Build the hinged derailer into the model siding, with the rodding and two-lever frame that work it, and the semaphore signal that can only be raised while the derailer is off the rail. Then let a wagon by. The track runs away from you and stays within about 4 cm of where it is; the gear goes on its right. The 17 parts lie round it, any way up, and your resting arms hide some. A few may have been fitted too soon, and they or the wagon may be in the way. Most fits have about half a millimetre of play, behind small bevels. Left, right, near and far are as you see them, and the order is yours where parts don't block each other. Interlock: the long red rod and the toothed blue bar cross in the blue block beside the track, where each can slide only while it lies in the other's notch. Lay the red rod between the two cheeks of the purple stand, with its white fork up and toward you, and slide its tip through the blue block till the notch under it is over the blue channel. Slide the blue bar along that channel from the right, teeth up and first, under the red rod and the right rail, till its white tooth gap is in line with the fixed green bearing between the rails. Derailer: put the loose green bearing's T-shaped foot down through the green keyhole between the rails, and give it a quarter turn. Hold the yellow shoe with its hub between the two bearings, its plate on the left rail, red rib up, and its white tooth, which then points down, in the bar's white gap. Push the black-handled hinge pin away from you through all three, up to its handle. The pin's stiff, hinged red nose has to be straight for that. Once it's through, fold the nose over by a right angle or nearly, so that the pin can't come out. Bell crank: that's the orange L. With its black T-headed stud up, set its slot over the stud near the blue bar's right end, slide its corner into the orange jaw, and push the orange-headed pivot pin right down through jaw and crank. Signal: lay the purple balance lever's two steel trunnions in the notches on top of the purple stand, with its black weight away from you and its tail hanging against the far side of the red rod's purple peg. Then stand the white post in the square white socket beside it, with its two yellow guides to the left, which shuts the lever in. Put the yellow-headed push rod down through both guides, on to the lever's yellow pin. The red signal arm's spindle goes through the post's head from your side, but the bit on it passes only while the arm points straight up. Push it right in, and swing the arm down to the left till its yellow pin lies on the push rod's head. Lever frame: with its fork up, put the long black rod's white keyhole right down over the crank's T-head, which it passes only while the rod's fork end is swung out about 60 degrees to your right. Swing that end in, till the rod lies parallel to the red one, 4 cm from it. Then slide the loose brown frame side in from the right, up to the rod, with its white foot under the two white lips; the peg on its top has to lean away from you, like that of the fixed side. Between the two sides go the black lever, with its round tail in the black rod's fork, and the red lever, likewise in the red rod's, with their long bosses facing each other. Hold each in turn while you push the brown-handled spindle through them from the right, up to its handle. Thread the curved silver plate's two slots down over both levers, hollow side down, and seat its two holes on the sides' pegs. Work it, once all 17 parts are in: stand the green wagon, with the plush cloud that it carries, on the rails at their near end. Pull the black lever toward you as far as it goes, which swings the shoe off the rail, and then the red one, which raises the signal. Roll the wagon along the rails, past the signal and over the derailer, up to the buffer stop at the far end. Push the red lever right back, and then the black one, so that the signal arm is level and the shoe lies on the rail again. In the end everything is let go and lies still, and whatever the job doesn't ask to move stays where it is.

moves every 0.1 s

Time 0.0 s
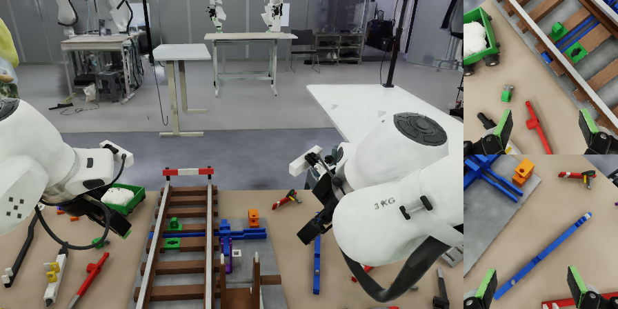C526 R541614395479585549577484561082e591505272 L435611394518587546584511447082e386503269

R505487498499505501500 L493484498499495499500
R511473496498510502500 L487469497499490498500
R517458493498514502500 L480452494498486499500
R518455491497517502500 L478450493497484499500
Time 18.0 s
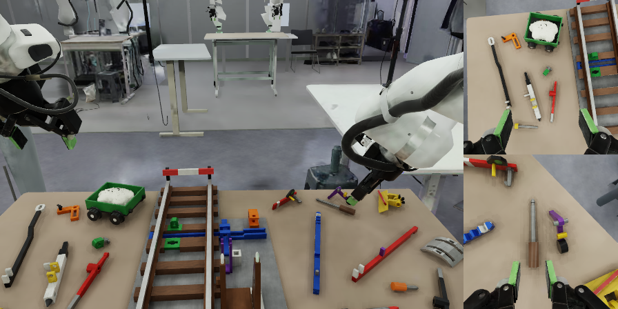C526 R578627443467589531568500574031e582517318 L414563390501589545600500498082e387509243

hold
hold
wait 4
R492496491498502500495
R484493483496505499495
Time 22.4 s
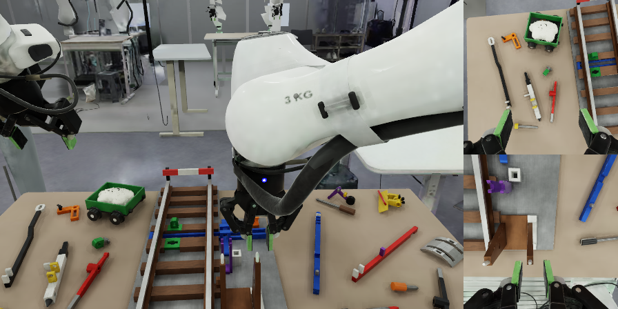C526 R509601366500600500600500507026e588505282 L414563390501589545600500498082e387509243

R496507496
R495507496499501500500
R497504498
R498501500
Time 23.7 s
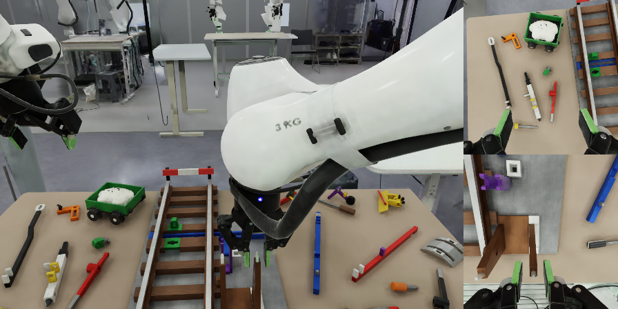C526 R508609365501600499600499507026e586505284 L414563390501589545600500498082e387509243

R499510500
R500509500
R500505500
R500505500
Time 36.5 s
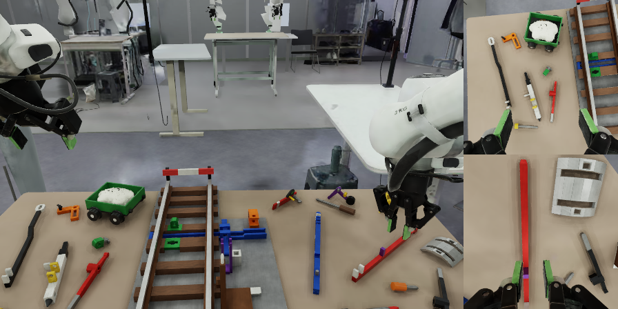C526 R591625404502600496563495423025e591508299 L414563390501589545600500498082e387509243

R496504506500501499500
R497503505
R496504505
R498503504
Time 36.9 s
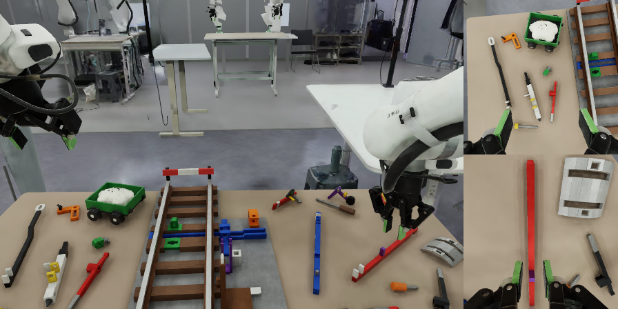C526 R589626406503600496562495422025e590509301 L414563390501589545600500498082e387509243

R499501502
hold
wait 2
R500508499501500502500
R500516499503500503500
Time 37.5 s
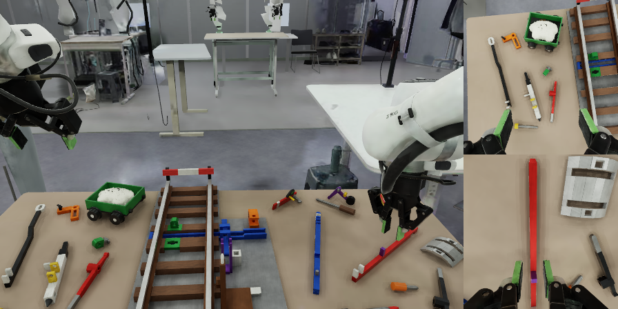C526 R589628406502600497562496422025e590509302 L414563390501589545600500498082e387509243

R502517499503500503500
R501514499
R500509500
R500509501
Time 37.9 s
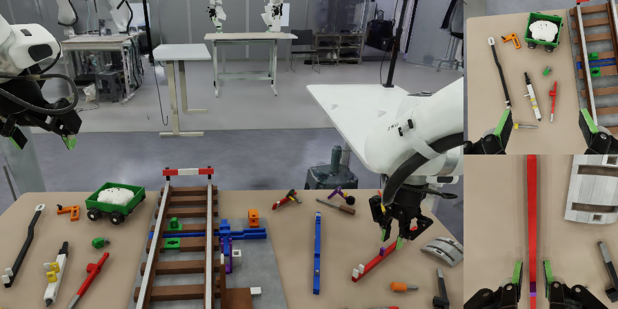C526 R590633406500600498562499422025e589510303 L414563390501589545600500498082e387509243

R500509501
R500506500
R500506500
R500507500
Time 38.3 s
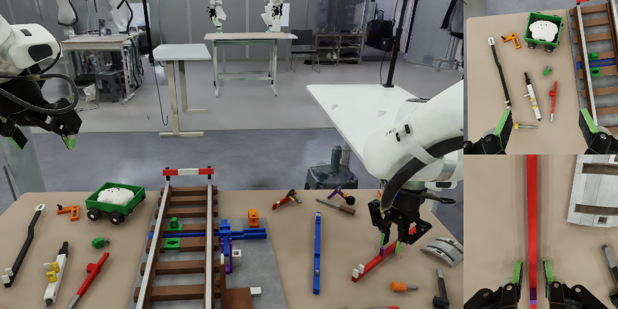C526 R590636406500600498562499422025e589510305 L414563390501589545600500498082e387509243

R500507501
R500504500
hold
R500500500500500500475
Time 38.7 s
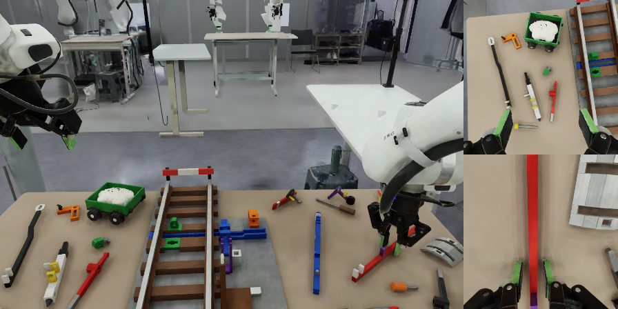C526 R590637406500600498562499422023e588511306 L414563390501589545600500498082e387509243

R500500500500500500475
R500500500500500500479
R500500500500500500487
R500500500500500500490
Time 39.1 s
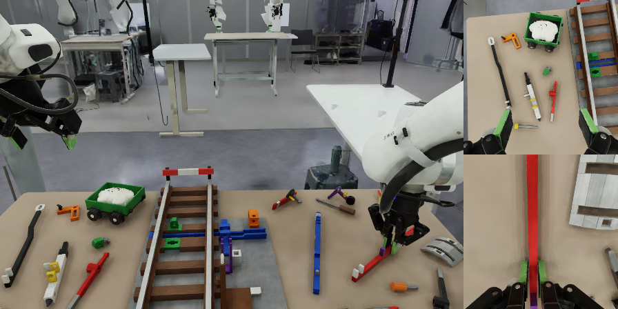C526 R590637406500600498562499422010e589510305 L414563390501589545600500498082e387509243

R500500500500500500490
R498487499500500500490
R497474499
R485470496500495500490
R475477492500491500490
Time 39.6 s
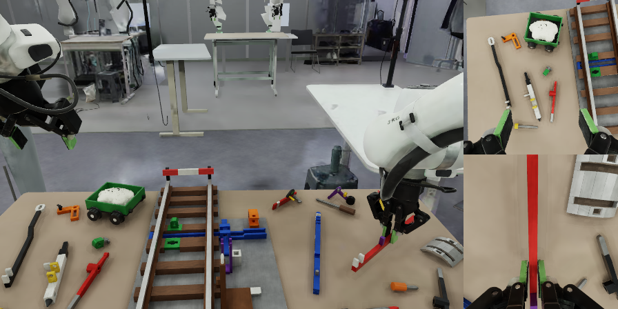C526 R585628405499600499566499425010e590509300 L414563390501589545600500498082e387509243

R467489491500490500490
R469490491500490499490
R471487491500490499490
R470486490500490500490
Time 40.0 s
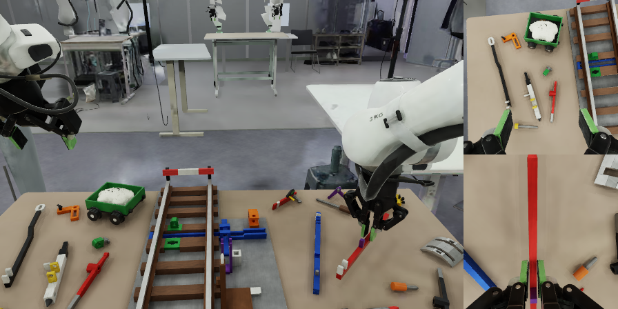C526 R571624402500600499577499436006e589507296 L414563390501589545600500498082e387509243

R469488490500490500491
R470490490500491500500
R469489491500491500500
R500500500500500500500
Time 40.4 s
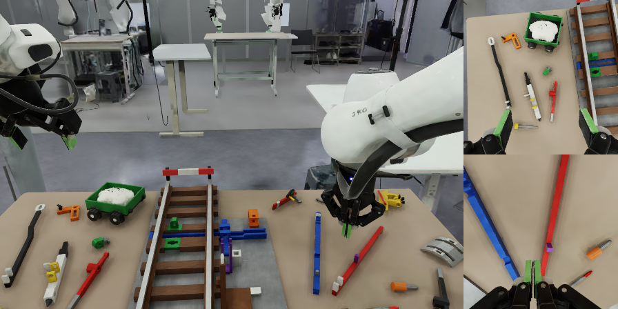C526 R559620398500600499583500445000e588507293 L414563390501589545600500498082e387509243

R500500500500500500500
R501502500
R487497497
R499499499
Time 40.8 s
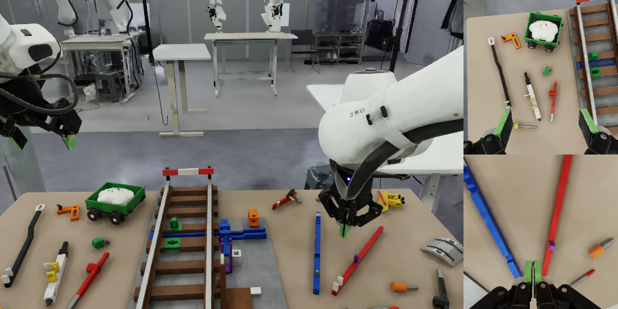C526 R559620398500600499584500446000e588507293 L414563390501589545600500498082e387509243

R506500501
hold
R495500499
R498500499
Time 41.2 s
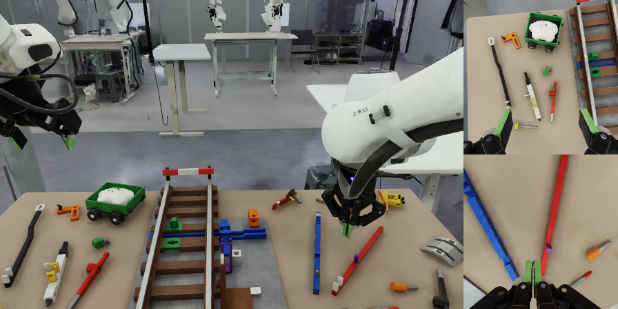C526 R560620398500600499584500446000e588507293 L414563390501589545600500498082e387509243

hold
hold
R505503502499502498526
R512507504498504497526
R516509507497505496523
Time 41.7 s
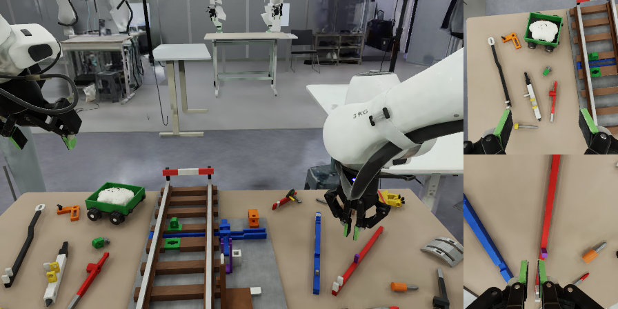C526 R563622399502600497582497442015e588507295 L414563390501589545600500498082e387509243

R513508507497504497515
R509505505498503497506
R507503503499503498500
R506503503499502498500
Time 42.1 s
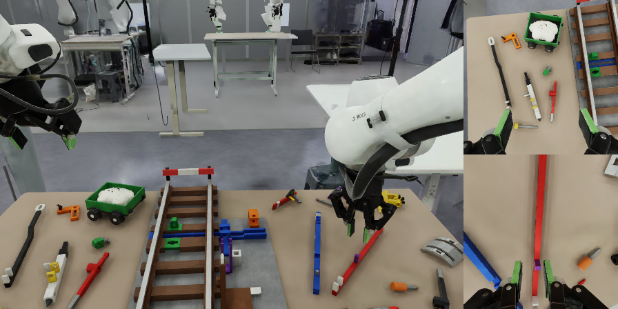C526 R568624401505600494578492438026e587508299 L414563390501589545600500498082e387509243

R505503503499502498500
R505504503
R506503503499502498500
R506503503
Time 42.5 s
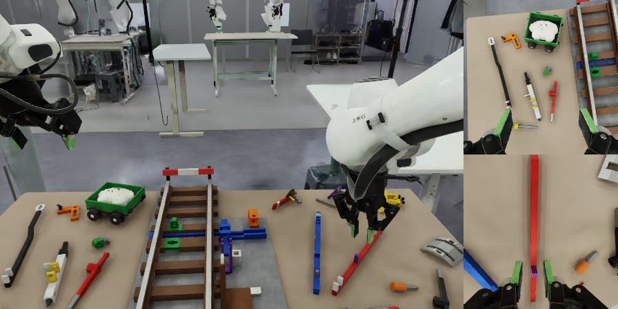C526 R570625402507599493576490436026e586509300 L414563390501589545600500498082e387509243

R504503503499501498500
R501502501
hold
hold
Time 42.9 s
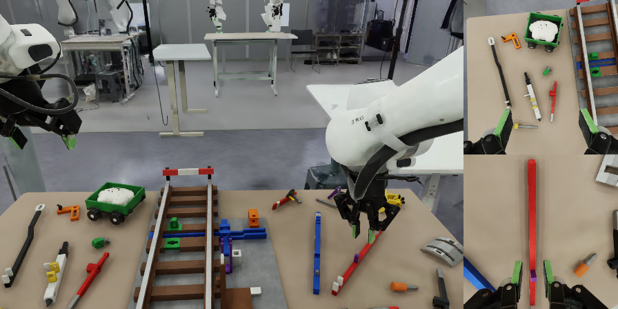C526 R571626402508599492576489436026e586509301 L414563390501589545600500498082e387509243

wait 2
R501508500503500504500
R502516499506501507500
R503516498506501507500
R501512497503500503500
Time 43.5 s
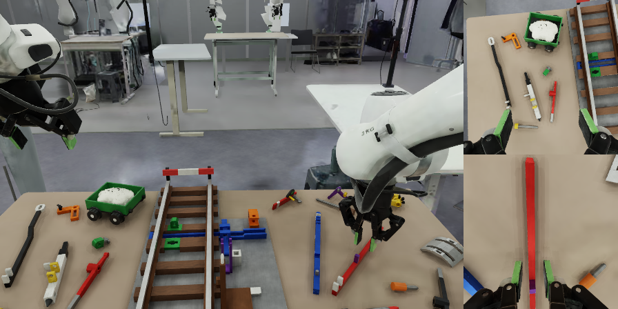C526 R572631402502600498576498435026e587509300 L414563390501589545600500498082e387509243

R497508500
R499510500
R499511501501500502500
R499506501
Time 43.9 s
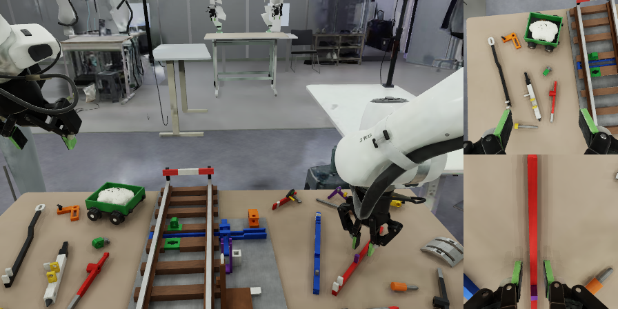C526 R572634402500600499576499435026e587509302 L414563390501589545600500498082e387509243

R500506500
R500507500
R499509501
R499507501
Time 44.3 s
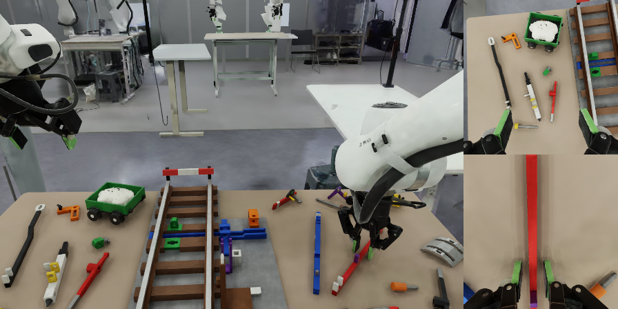C526 R572637402500600499576499435026e586509303 L414563390501589545600500498082e387509243

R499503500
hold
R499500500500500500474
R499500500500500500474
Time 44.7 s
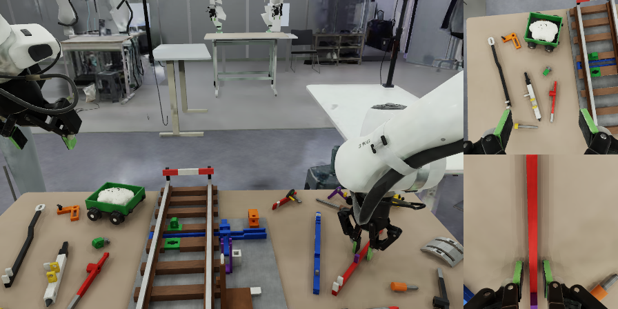C526 R572637402500600499576499435018e586510303 L414563390501589545600500498082e387509243

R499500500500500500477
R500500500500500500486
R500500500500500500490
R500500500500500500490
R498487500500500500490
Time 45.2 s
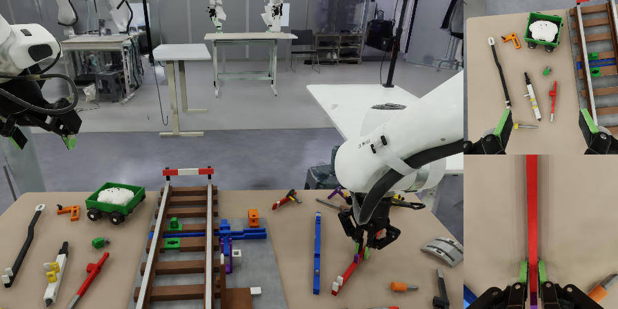C526 R572637402500600499576499435010e586509302 L414563390501589545600500498082e387509243

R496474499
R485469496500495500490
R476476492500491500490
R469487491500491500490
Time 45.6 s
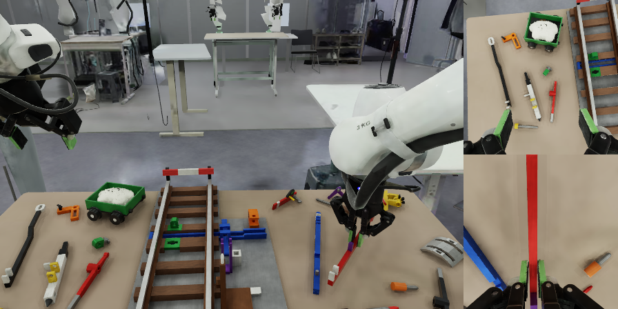C526 R564627400500600499581499441010e587508297 L414563390501589545600500498082e387509243

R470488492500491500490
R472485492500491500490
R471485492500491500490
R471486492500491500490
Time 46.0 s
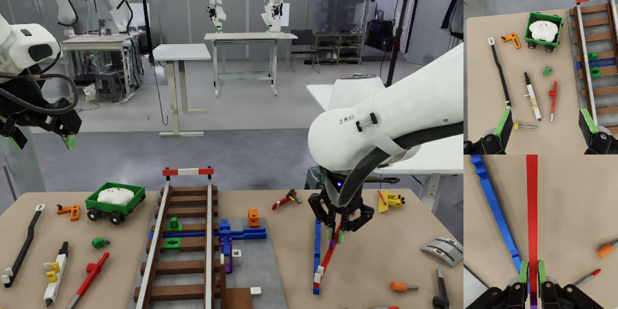C526 R552621396500600499588499453010e586507294 L414563390501589545600500498082e387509243

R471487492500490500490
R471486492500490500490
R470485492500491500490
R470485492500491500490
